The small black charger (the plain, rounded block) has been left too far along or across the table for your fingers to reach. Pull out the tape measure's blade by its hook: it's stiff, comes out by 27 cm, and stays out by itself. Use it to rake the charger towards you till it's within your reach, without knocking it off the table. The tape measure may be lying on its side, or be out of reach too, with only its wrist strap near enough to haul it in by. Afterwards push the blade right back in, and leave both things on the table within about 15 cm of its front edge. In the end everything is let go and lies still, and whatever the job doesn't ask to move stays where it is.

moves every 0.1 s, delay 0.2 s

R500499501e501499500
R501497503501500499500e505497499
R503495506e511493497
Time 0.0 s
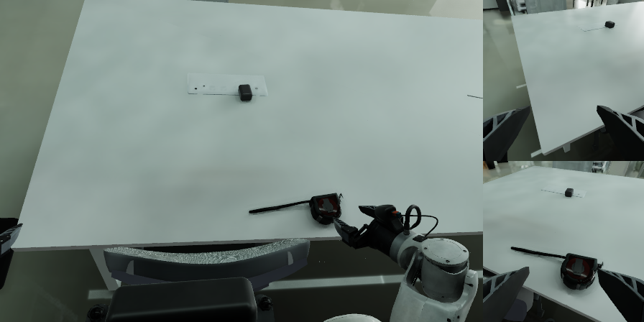C554 R587690347462558572589500546080e577677236 L390688332526558577594501467080e424681231

R504493507502500498500e517489495
R505491509503500497500e522485494
R503491511502499497500e526482494
R502492513501499497500e529478496
R502492514e531474497
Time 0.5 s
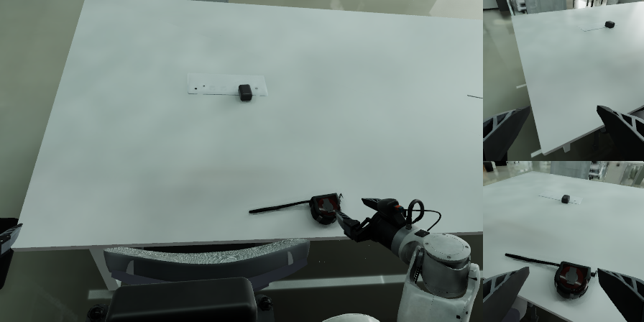C554 R588685352464555575589495546080e584672234 L390688332526558577594501467080e424681231

R501495513500501498500e532471498
R500498513499502498500e532467499
R497503512496502499500e532465503
R497508511494502499500e531463508
R497513510493503499500e529462511
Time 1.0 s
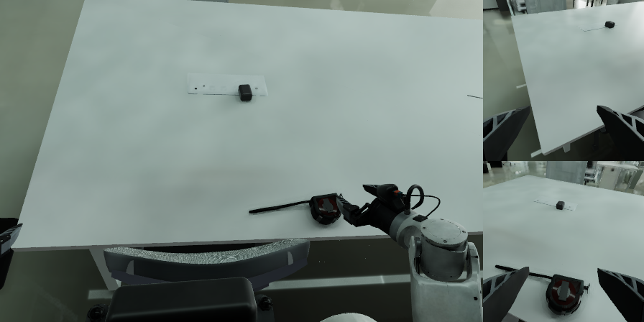C554 R588682360467555577590495542080e598658234 L390688332526558577594501467080e424681231

R497518507491504499500e526462513
R497522504490505499500e523463516
R499526500489505498500e520464518
R500529497488505497500e516466520
R501530494487506496500e513469521
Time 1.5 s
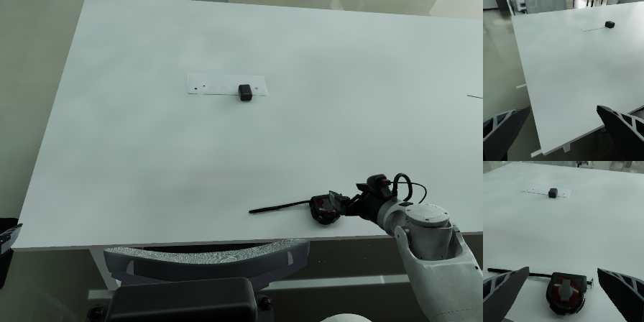C554 R587690363474565572594501533080e610641240 L390688332526558577594501467080e424681231

R502530492488506496500e510473521
R503528490488505496500e508477520
R504525489489504496500e506480518
R503519491492503496500e504484515
R503515492494502497500e502489511
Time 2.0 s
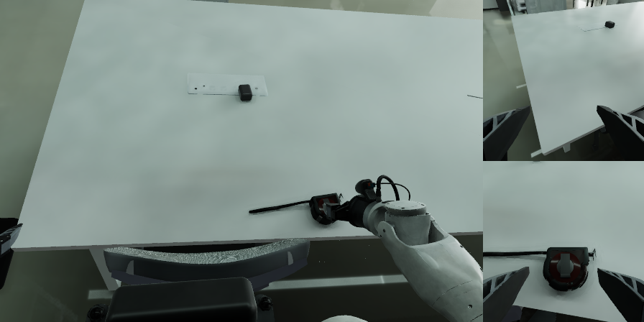C554 R589704360485579559598502522080e615629248 L390688332526558577594501467080e424681231

R502510494496501498500e501493507
R501505497e501497504
hold
hold
hold
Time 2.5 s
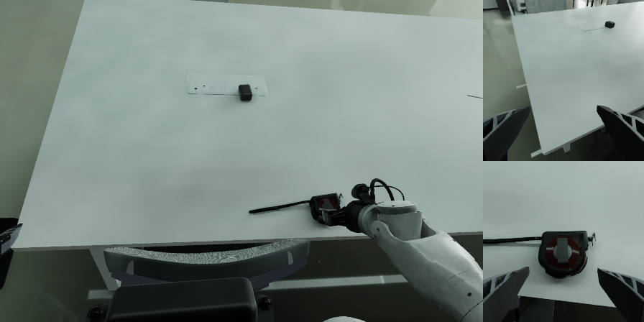C554 R590708357489583555598500520080e616625253 L390688332526558577594501467080e424681231

hold
R500506501
R500512501
R502511501
R502511501499499499500
R502513502
R501514501500498500500
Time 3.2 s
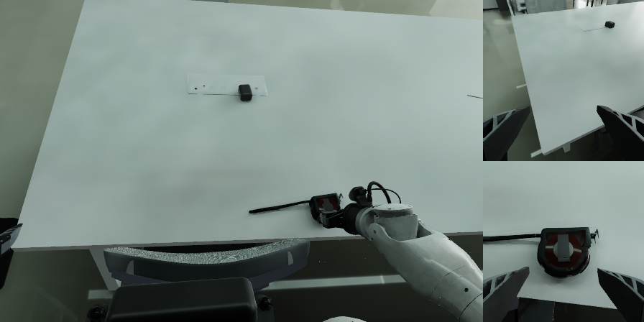C554 R589713358489583555598500520080e616623256 L390688332526558577594501467080e424681231

R501512501
R502512500
R501509501
R500508502
R500507503
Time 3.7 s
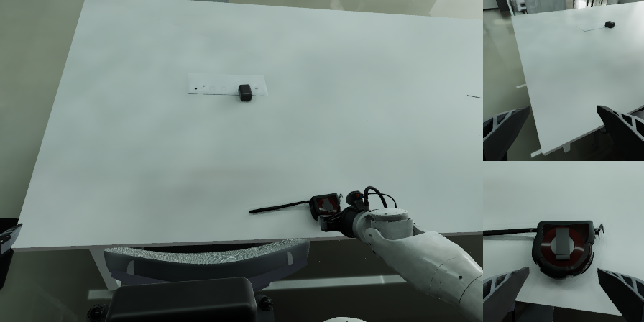C554 R590719358487582555598501521080e616618263 L390688332526558577594501467080e424681231

R500508503
R500507503499499499500
R501507502
R500506502
R500506502
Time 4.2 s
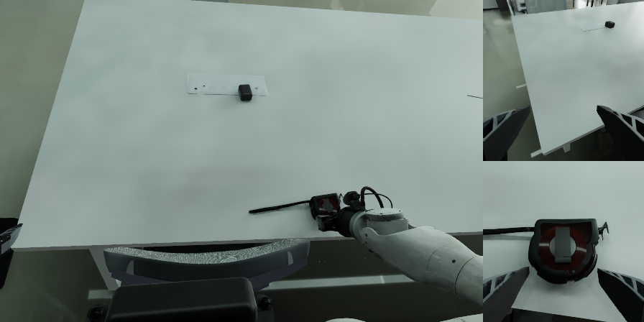C554 R589722360487583555598500522080e614614271 L390688332526558577594501467080e424681231

R500505502
R500503503
R499501504
R499500505
R499500505
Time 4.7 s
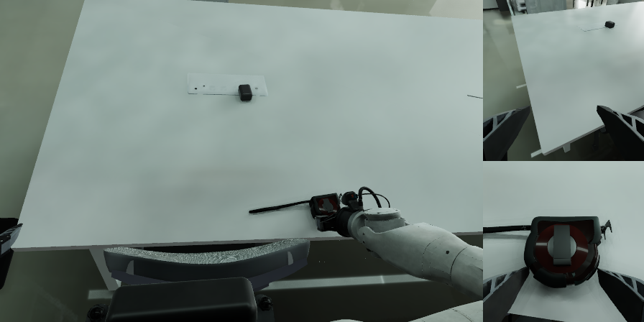C554 R589724361488583554598500522080e613612275 L390688332526558577594501467080e424681231

R499500505
R499500505
R499500505
R499500505
R499500504
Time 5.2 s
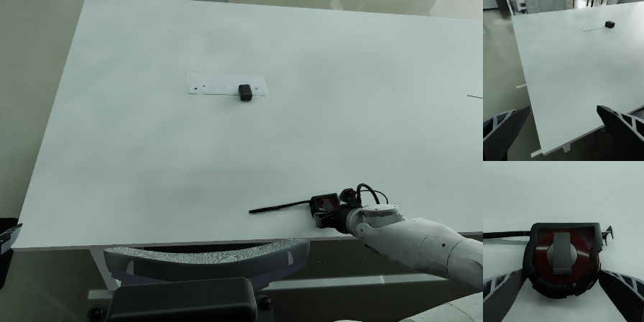C554 R589724363488583554598500522080e612612278 L390688332526558577594501467080e424681231

R500499503
R500499502
R500499502500500500460
R500499502500500500460
R501499501500499500460
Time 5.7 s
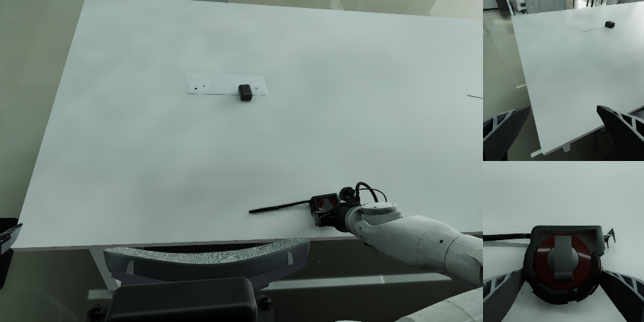C554 R588724364487583554598500522079e612611280 L390688332526558577594501467080e424681231

R501499501501499500460
R501499501501500500460
hold
hold
hold
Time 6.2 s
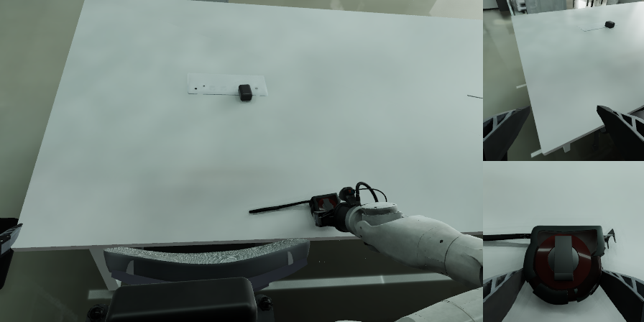C554 R589724364487583554597500522079e612611279 L390688332526558577594501467080e424681231

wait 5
R500498501e500499500
R503493501500501499490e502499494
R506487500e505499487
R507481499500502499490e507501479
R505476500e508505474
R498471503e508510471
R492470505502501502490e507517471
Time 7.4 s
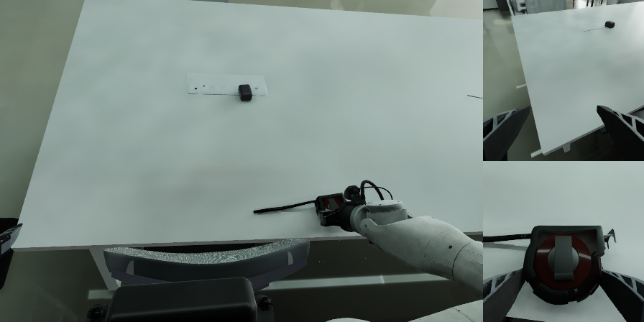C554 R592719362491585553598498521079e614613272 L390688332526558577594501467080e424681231

R483468508503500503490e505523474
R476471507503499504490e502528479
R470479503501497503490e499533484
R460468514505495504490e497538490
R454451529510493504490e494537498
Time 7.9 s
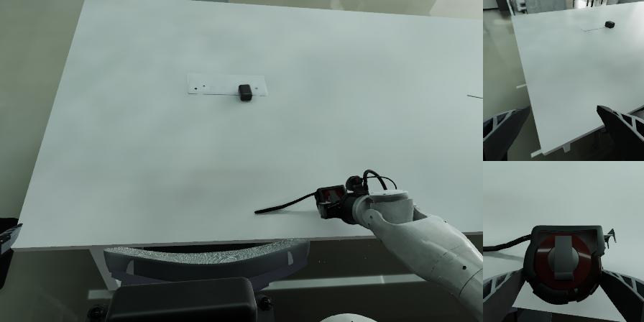C554 R586711360489586550598500522079e615622262 L390688332526558577594501467080e424681231

R457461521508493503490e493532503
R465470515506494502490e493526507
R471474512505495502490e494519507
R482483508503497501490e496512506
R491492504e498505504
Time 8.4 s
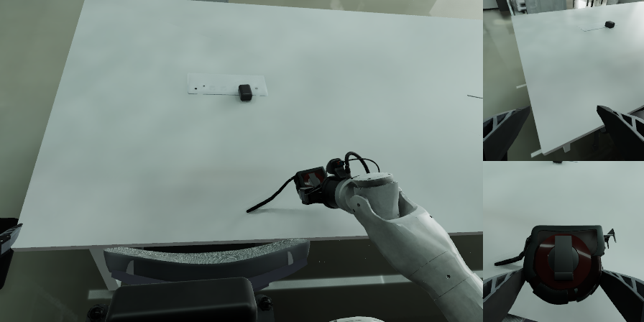C554 R568694368481580557595500532079e613635261 L390688332526558577594501467080e424681231

R497497502
R498498500
hold
hold
hold
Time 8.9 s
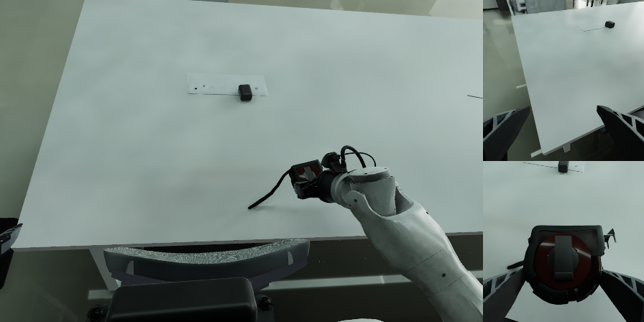C554 R566692369480579558594500533079e612638263 L390688332526558577594501467080e424681231

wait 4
R498500501499497499490
R497501501497495499490
R495499504495491497490e500490518
R493497506494487495490e498492525
R493491511494485494490
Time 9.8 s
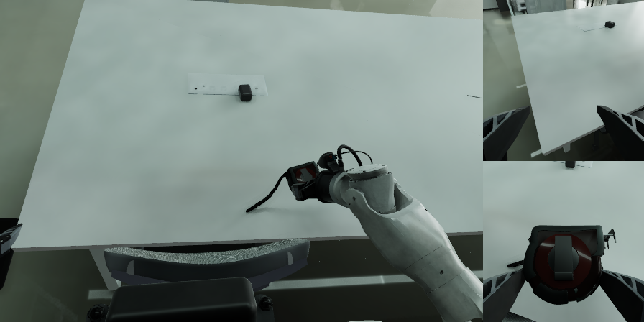C554 R563695368476583551591501541079e612636266 L390688332526558577594501467080e424681231

R492488515495485495490
R489487514495485495490
R492482517496485494490
R492483517495483492490e489470538
R489483518495482491490e485475540
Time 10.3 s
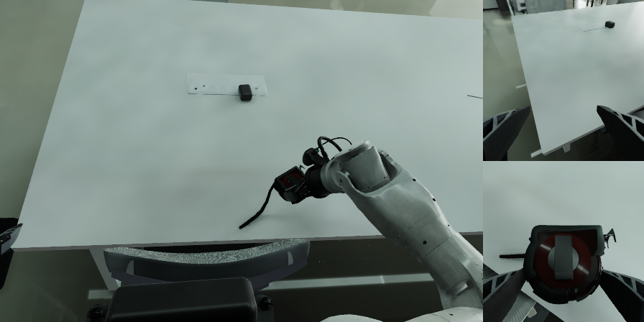C554 R558697367473592530577502564079e609629280 L390688332526558577594501467080e424681231

R487483518496481491490
R485484518498483491490
R485493512497484492490
R485498507495483492490
R486498507495483491490
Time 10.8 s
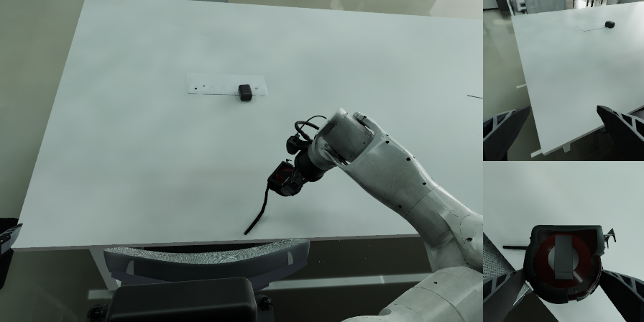C554 R554695371481598512554500584079e602620296 L390688332526558577594501467080e424681231

R486498507497484490490
R485499507498484489490
R486501505497483489490e473483524
R485501505497483489490
R486498506498484489490
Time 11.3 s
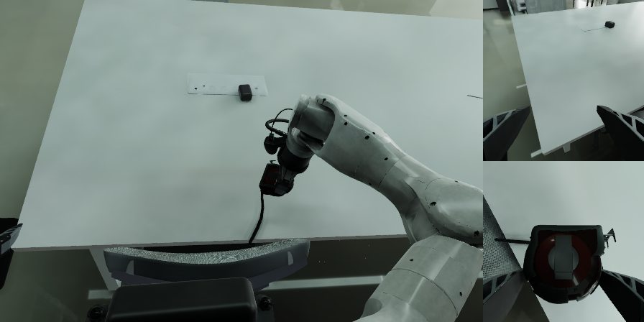C554 R548696373497600501527500596078e591614308 L390688332526558577594501467080e424681231

R486499507499483489490
R487502505499483489490
R486503504501484489490
R486503503502484489490
R486503503501483489490e473488511
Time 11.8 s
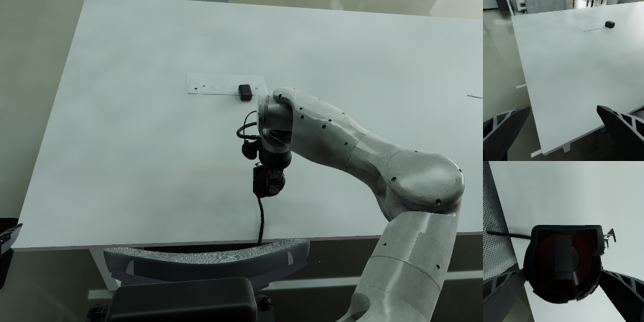C554 R542697375516599501498499600078e578609316 L390688332526558577594501467080e424681231

R487503503501483488490e472487511
R486501505503483488490
R486502505503483489490
R486504503503483489490
R487504503505484490490
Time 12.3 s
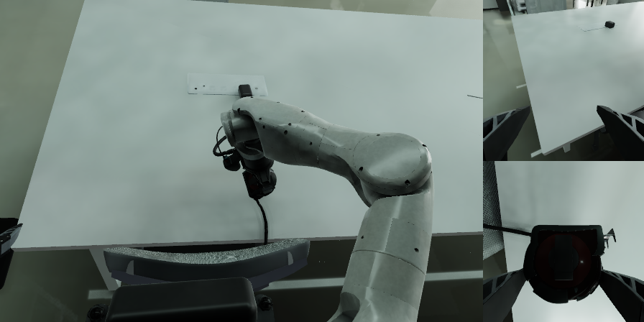C554 R536698376533594511469500595078e567605321 L390688332526558577594501467080e424681231

R486504503506483490490
R487504503506483490490e479493504
R487504503506484490490e478493503
R487503503506484490490
R486504504507483491490
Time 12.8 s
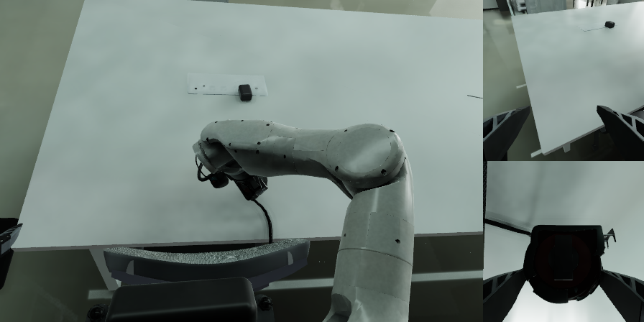C554 R530701378542586530443499582078e558603323 L390688332526558577594501467080e424681231

R486505503508483491490
R487505502508484492490
R486505502508483492490
R486505503509483493490
R486505502509484493490
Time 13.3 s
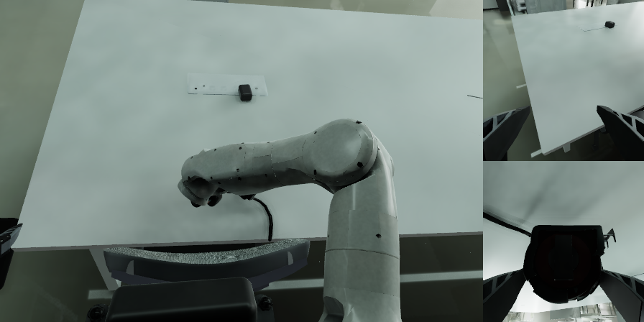C554 R523703379541574553421499562078e549602324 L390688332526558577594501467080e424681231

R487506502507488495490
R487508503504492496490
R489508504503494497490
R492506504503496498490
R494505504
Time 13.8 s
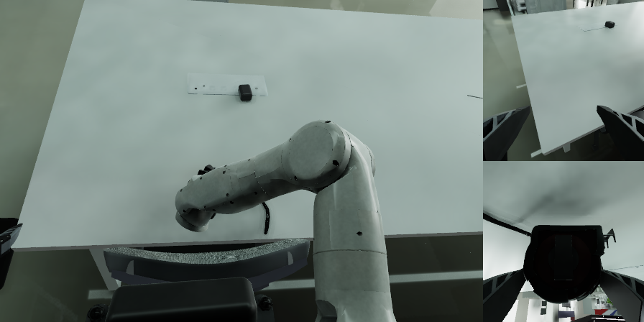C554 R516706381535565568411500545078e543604324 L390688332526558577594501467080e424681231

R494505505
R494505505
R494505504e499510501
R494505504e500510501
R497506503
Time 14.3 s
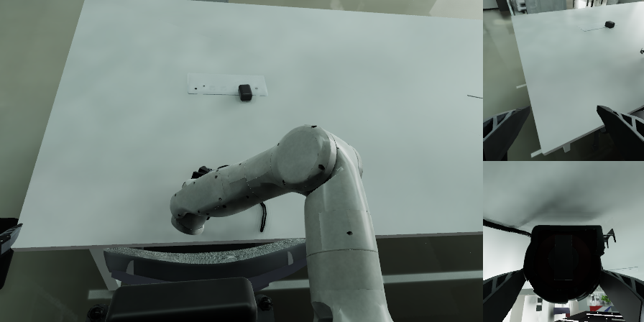C554 R513708382534563570410500544078e540607325 L390688332526558577594501467080e424681231

R499505503
R497503503
R497502502
R498503502
R498503503
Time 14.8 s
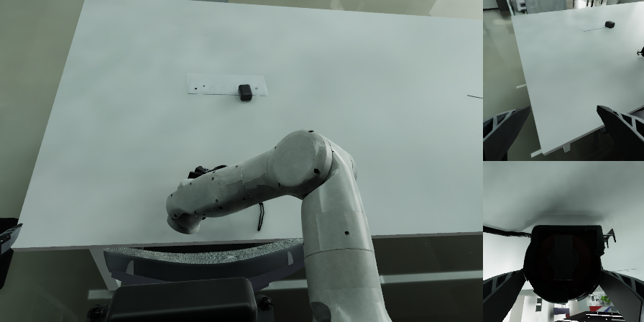C554 R511710383534564569410500544078e539610325 L390688332526558577594501467080e424681231

R498504503
R497504503
R497504502
R497503503
R497504503e501508500
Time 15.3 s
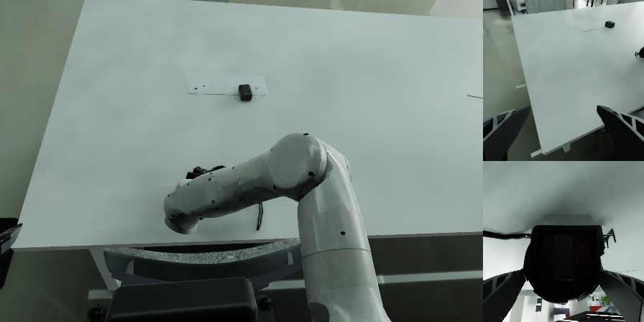C554 R510712384534564569410500544078e538612325 L390688332526558577594501467080e424681231

R498503502e503508500
R501504501
R503504502
R502502502
R501501502
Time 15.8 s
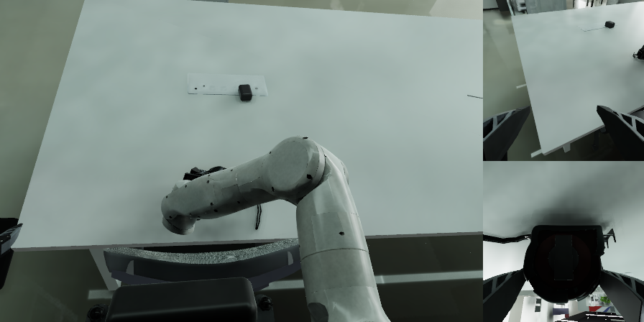C554 R509713384534564569410500544078e538615325 L390688332526558577594501467080e424681231

R501500502
R501500502
R501500502
R501500502
hold
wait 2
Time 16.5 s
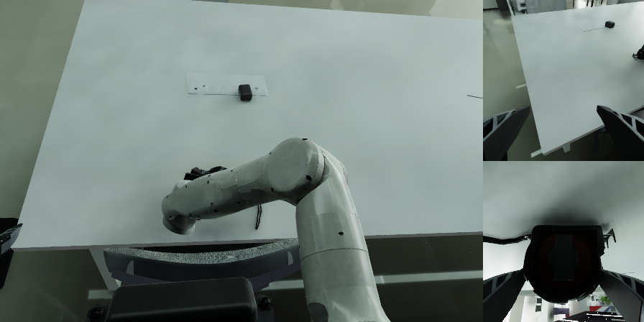C554 R509713384534563570410500544078e538615325 L390688332526558577594501467080e424681231

hold
R500501500 L501500500500500500468
R500502500 L502500501500501500468
R500502500500500500514 L503500502500501500481e491494489
L505501502e487492485
L507504500498502501500
R500501499 L509502502499504500500
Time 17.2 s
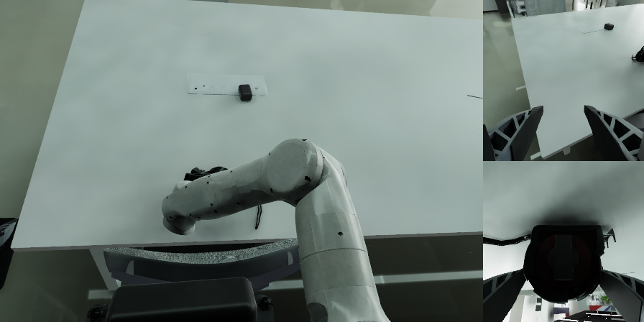C554 R509714385534563570410500544079e537616325 L390688333527557578594501467049e422680229

R500501499 L510501504499504500500
L510501505499504500500e487491490
R500497498 L512500506500504500500e484489489
R500492498 L513504503498504501500
R500487498 L512504503498504501500
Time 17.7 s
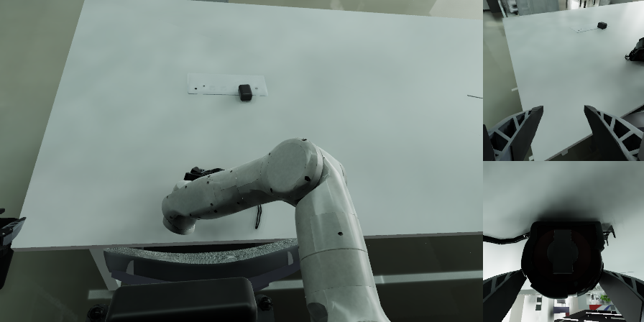C554 R509713385534563570410500544079e538615325 L395688335531558576592501461049e418677226

R500484498500500500500e509491501 L509501504499503501500
R500484497e509491500 L508500504500503500500
R501486497 L508500504e491493496
R501489499 L506500502e490492494
R500488498 L504503500499502501500
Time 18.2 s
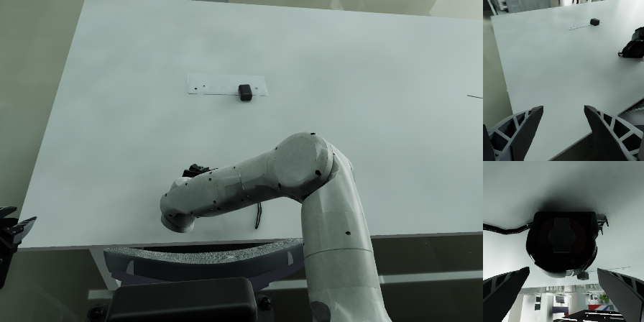C554 R508707383534563570410500543079e540611325 L400688337535558574590501457049e415675225

R501487496 L505502501
R499485496 L506501502499502500500
R500485496 L506500503499502500500
R499485496 L506499503500503500500
R499485496 L506500502
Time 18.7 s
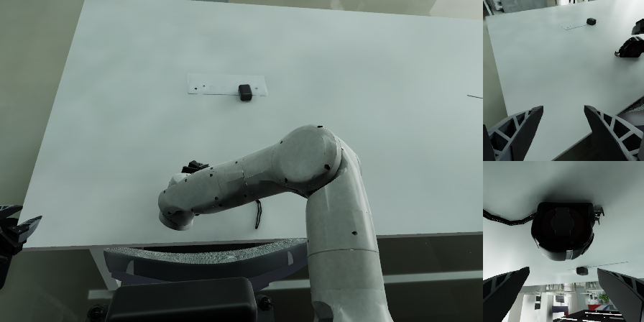C554 R507701382534563570410500543079e541606325 L402689337536560572589501454049e412673224

R500485498496504502500 L509501504500503500500e493496500
R501485499494507504500 L512501506499504500500e491495502
R502487502496507504500 L509502503499503501500
R504493504494509504500 L510501504500503500500
R505498506491511506500 L513500506500504500500
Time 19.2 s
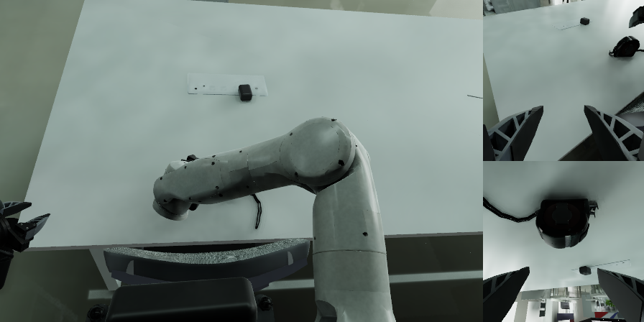C554 R507694380535568564413499549079e543602324 L406689339540560569587501450049e409672225

R505499506494509505500 L510500505499504501500
R506501504493509505500 L509501505499504501500
R505501503490511506500 L511501505499504500500
R505499505494509505500e500498500 L509501504
R505501504494509506500e500497500 L510501504500503500500
